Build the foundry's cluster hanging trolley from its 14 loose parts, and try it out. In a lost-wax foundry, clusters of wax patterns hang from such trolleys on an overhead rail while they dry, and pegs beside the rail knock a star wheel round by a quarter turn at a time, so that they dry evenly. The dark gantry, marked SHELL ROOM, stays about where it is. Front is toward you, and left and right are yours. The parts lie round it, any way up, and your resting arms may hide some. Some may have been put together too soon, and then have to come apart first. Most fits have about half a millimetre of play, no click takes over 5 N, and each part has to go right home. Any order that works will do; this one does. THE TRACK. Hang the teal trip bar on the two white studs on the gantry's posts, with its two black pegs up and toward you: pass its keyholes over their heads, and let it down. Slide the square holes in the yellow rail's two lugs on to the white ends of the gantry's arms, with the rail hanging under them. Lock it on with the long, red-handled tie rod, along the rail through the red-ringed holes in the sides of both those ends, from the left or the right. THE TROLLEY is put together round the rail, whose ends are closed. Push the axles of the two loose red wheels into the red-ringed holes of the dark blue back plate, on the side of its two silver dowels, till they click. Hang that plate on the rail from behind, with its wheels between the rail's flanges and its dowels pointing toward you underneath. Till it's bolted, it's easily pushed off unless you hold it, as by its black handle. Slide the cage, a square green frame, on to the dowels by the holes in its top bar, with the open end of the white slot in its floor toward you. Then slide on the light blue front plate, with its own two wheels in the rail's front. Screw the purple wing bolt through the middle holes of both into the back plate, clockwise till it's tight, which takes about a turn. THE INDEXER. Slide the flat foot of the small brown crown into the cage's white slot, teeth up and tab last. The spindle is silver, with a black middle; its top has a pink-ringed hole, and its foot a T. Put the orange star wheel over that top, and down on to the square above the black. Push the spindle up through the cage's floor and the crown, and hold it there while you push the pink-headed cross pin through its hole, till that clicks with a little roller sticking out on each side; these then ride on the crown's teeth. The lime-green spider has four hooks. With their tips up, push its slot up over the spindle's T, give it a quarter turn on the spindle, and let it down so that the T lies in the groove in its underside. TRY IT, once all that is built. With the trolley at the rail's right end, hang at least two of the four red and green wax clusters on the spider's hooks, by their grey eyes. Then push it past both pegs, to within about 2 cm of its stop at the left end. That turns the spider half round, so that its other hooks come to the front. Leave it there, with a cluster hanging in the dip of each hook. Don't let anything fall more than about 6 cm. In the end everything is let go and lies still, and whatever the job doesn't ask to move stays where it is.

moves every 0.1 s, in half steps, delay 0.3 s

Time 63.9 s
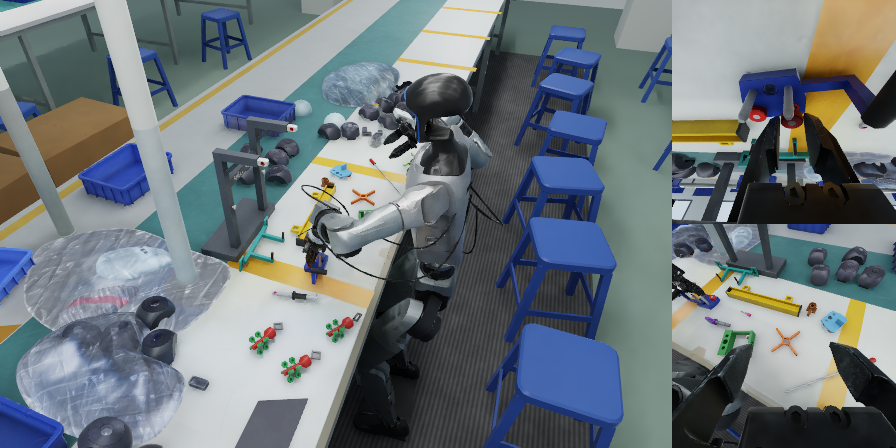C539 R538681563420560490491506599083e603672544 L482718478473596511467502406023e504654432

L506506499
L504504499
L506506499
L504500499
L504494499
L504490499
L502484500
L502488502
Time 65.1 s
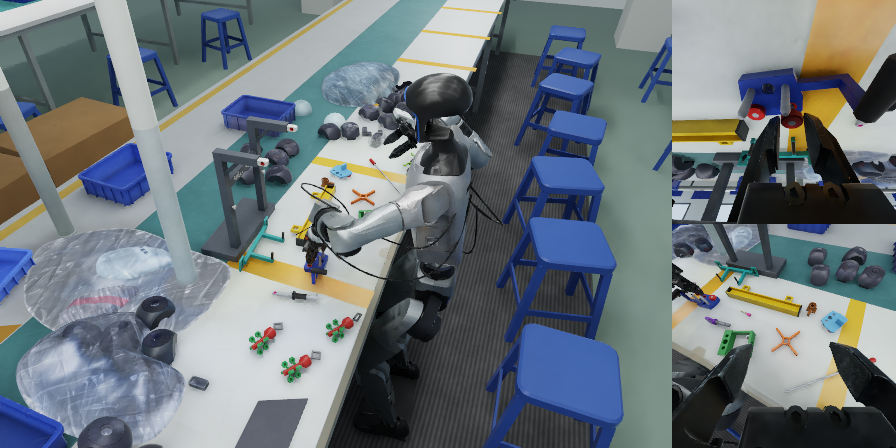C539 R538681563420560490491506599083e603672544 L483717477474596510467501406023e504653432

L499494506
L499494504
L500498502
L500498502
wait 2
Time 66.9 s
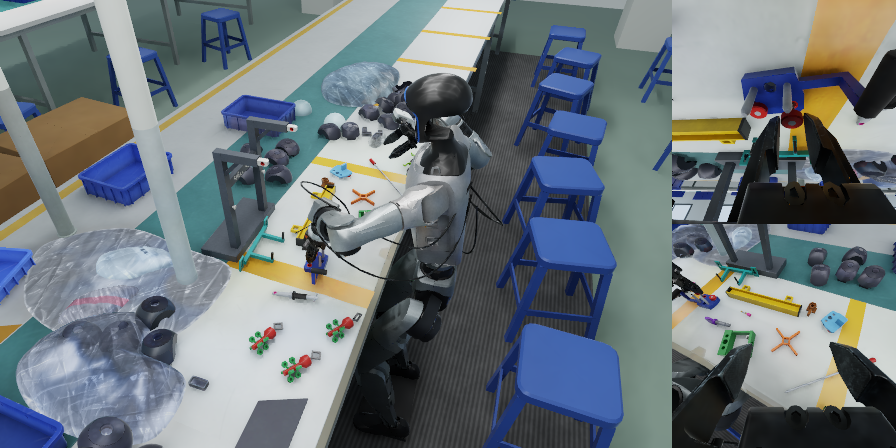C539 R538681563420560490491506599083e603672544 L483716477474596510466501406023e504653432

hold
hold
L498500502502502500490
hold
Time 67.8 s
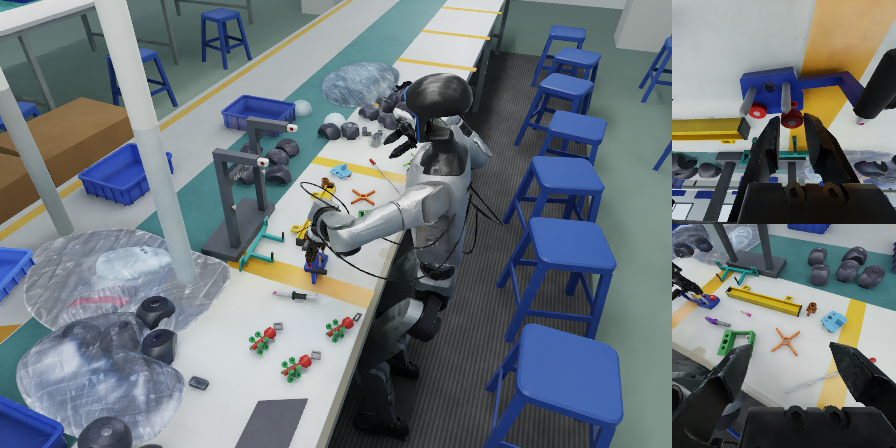C539 R538681563420560490491506599083e603672544 L483716477474596511466502406023e504653432

L498508500502502502490
L498510500
L498510500
L498510500
L500510500
L502508500
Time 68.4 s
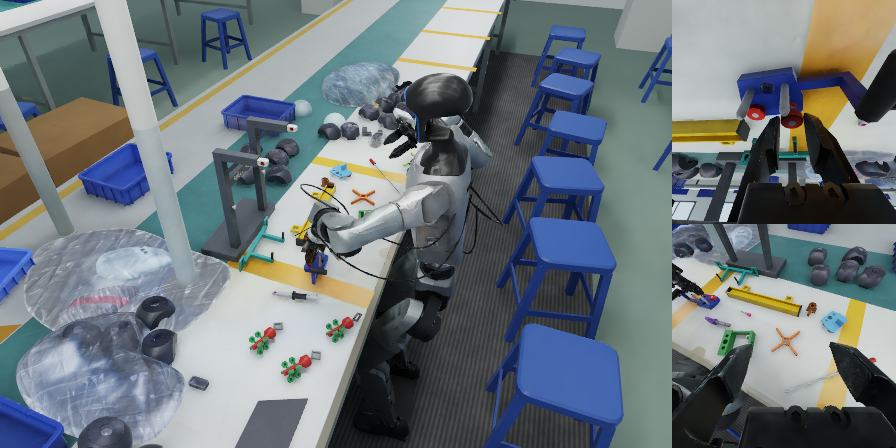C539 R538681563420560490491506599083e603672544 L482717477474596512465502406023e504653432

L502506500
L502504500
L502504500
L504504501
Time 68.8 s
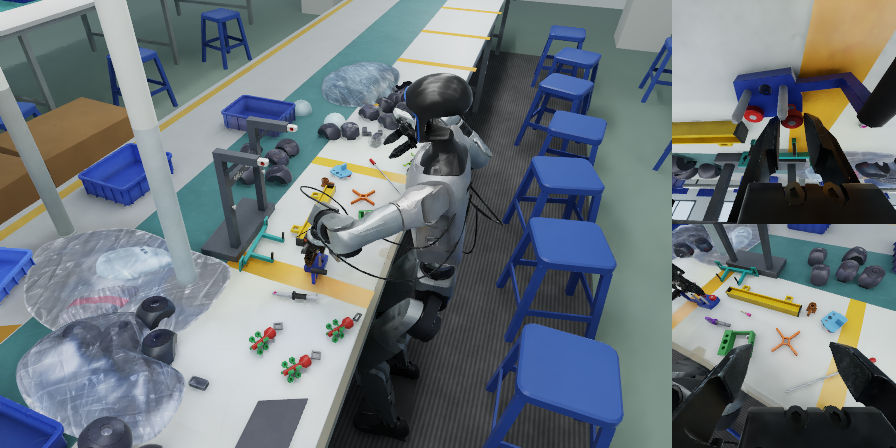C539 R538681563420560490491506599083e603672544 L482718477473596512465502406023e504654432

L504504501
L502502500
hold
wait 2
L502502500498500498514
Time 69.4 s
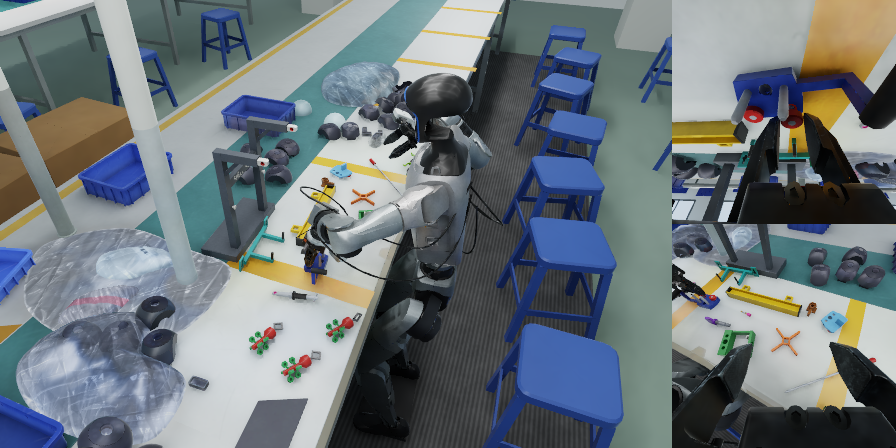C539 R538681563420560490491506599083e603672544 L482718477473596512465502406023e504654432

L502502500500500498511
L500500500500500500510
L498496500
L498496502
L498496502
L498488502
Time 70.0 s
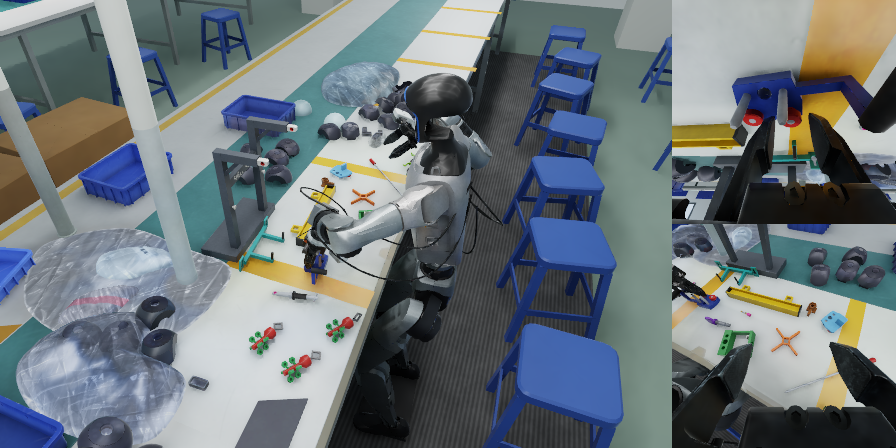C539 R538681563420560490491506599083e603672544 L482719477474596511465501406033e504654432

L498480502
L497474504
L499474504
L499482504502500500474
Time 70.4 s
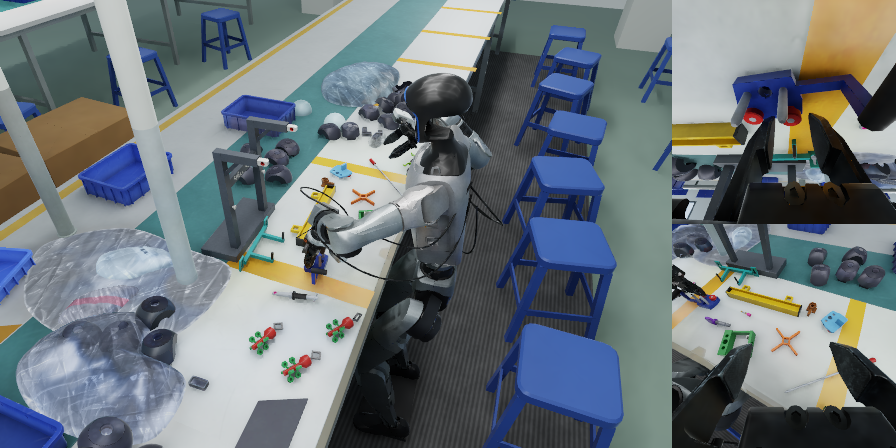C539 R538681563420560490491506599083e603672544 L482718477473596512465502406033e504654432

L502490502502500500474
L500496502502500500485
hold
hold
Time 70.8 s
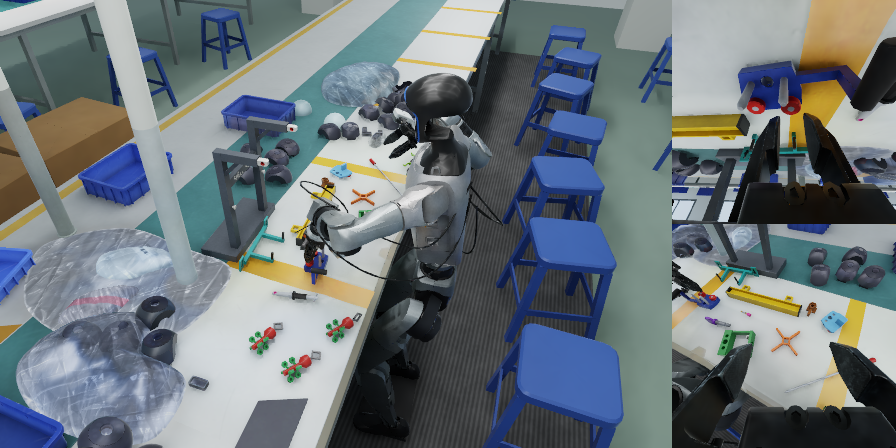C539 R538681563420560490491506599083e603672544 L482715477473596512465502406014e504652431

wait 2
L500504502
L500510502
L500514500
L500516500
L500514498
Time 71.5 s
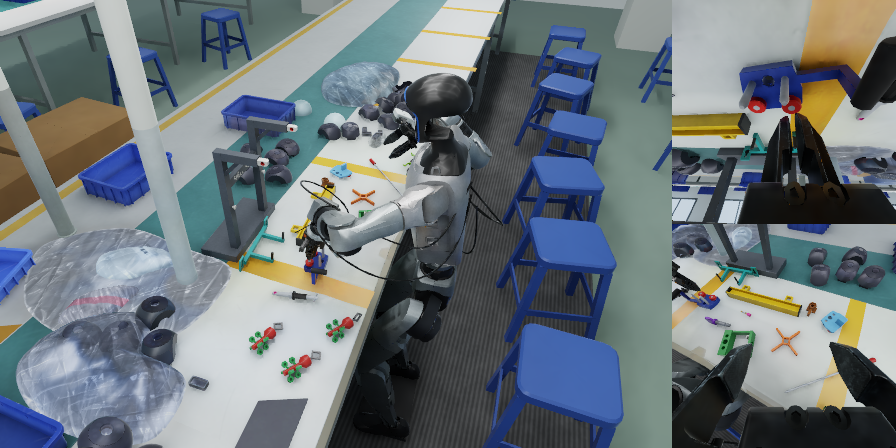C539 R538681563420560490491506599083e603672544 L482715477473595512465502406004e504652431

L500516498
L500516498
L500516498
L503512496
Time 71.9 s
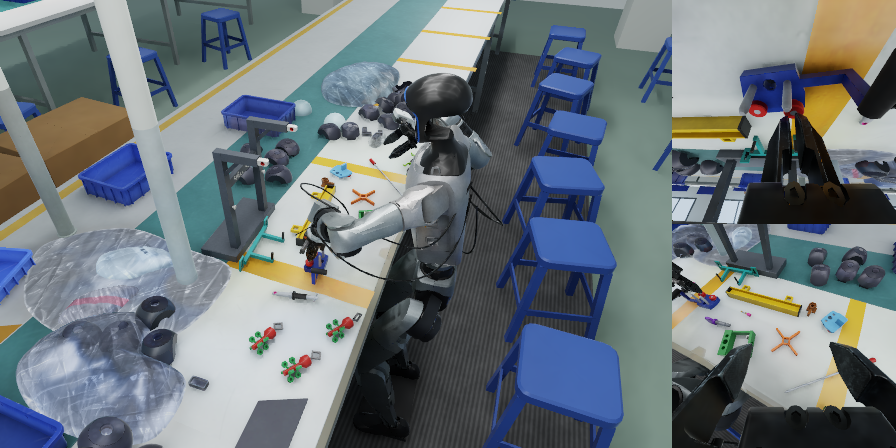C539 R538681563420560490491506599083e603672544 L482717478473596513466503406004e504653432

L503512496
L505512497
L505510495
L505510495
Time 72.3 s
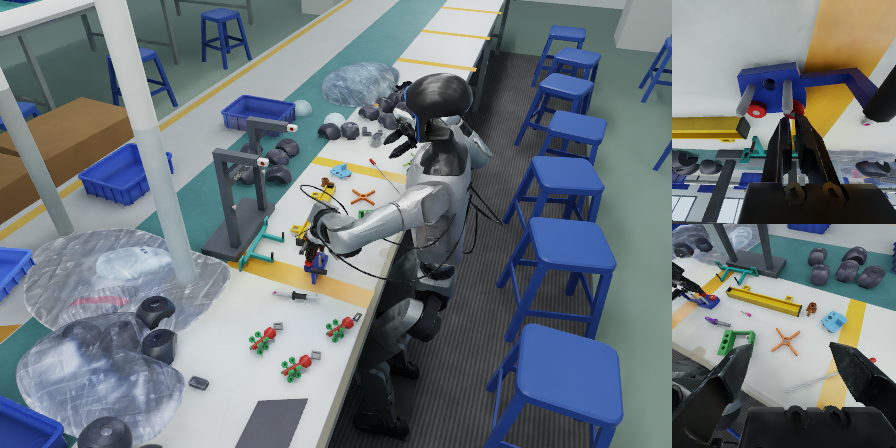C539 R538681563420560490491506599083e603672544 L481717478472595513466503406004e504653432

L507510495
L507510495
L507510495
L505510495
L505514495
L505516495
L505516495
L507514495
L507514493
L509514493
L509514493
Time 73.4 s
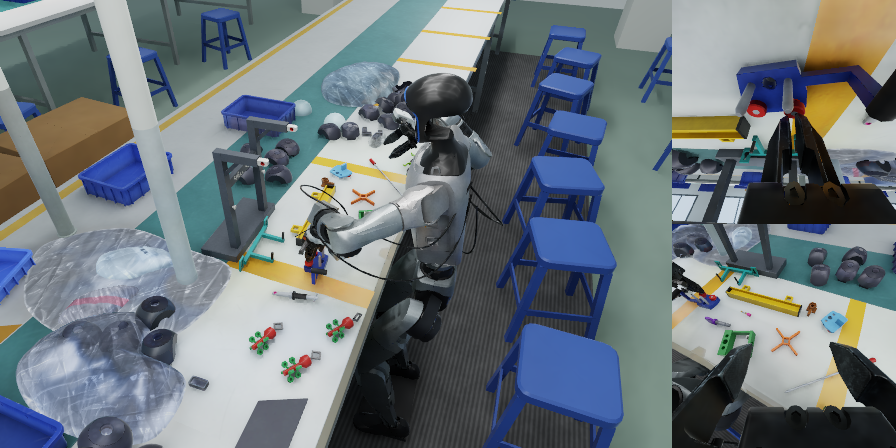C539 R538681563420560490491506599083e603672544 L481717478472595514465503406004e504654432

L509514493
L509514493
L509514493
L513516494
L517518496
L517518494
L519520495497502495500
L523520495497504495500
L525522497497504493500
L525522497497504493500
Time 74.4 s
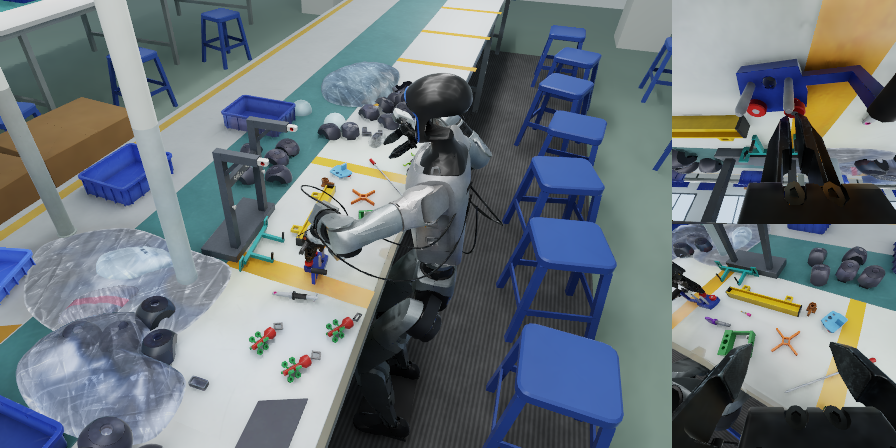C539 R538681563420560490491506599083e603672544 L481717478470595513466503406004e504654432

L523520495495504491500
L521520495495504491500
L521520495495504491500
L521520495497504493500
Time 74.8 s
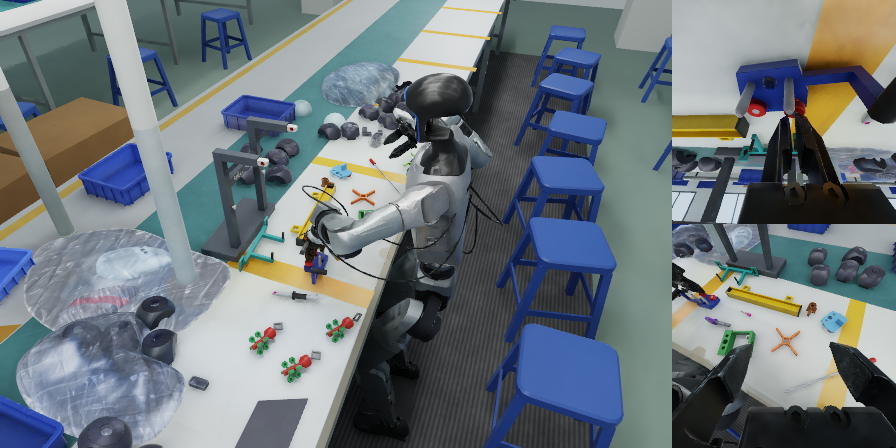C539 R538681563420560490491506599083e603672544 L481717478469594513467502406004e504654432

L523520495497504492500
L521520495497504492500
L523520495497504492500
L519520493497504492500
L518520490497504492500
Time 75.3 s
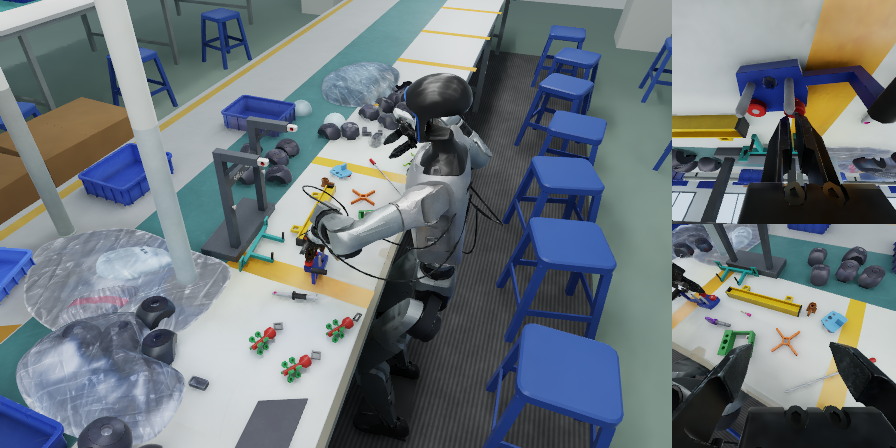C539 R538681563420560490491506599083e603672544 L481717478469594513467502406004e504654432

L515520492497504492500
L514520498495504493500
L518520501495504493500
L518520503495502493500
L524520501497502492500
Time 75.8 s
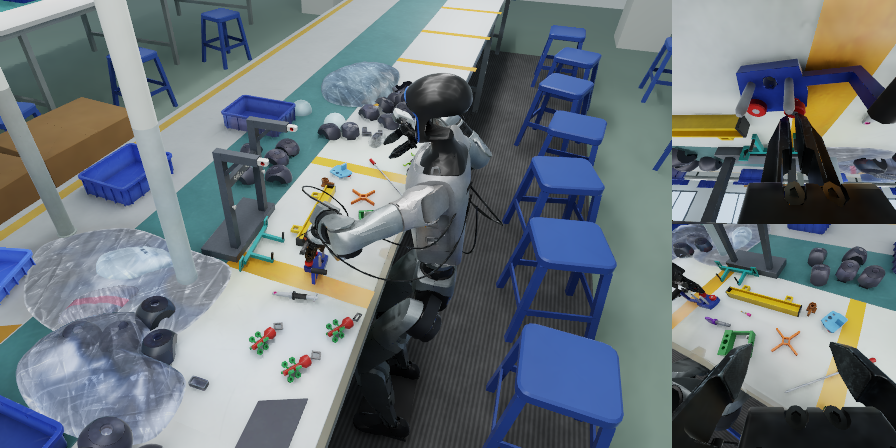C539 R538681563420560490491506599083e603672544 L481717479469594514466503406004e504654432

L528520500499502492500
L531520496499502492500
L531520494499504492500
L529520492497506490500
